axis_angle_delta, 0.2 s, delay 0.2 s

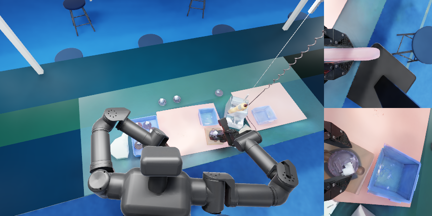R 435 -367 50, 42 27 -87, 53 -85 -1, 62. L 191 -65 21, -26 -23 -94, -67 74 0, 29. Camera -90 -11 1272, 50 2 -87, 8 -100 2

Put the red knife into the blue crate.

right position: 0.0 0.1 0.0; rotation: -0.34 -0.88 -0.32 0.5; gripper: 5.5
left position: -0.1 0.1 4.5; rotation: 0.16 0.96 0.23 0.1; gripper: 1.9
